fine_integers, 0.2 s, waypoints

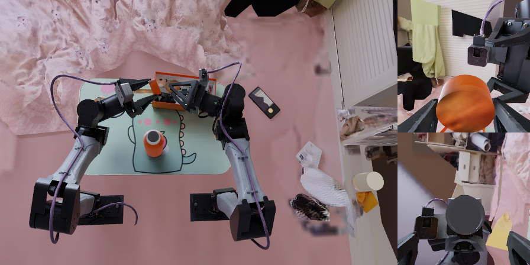R 329 -48 340, 37 92 -9, 6 -12 -99, 76. L 337 21 330, 40 -91 14, -92 -40 0, 47. Camera 8 -3 1164, 23 -13 -96, -3 -99 13
32903,-4847,34049,-16604,2356,-3697,7588,33701,2133,33024,13805,-8966,15895,4656

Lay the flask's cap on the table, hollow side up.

33001,-4679,33678,-16654,2454,-3618,7552,33787,2090,32867,13865,-8954,15829,239
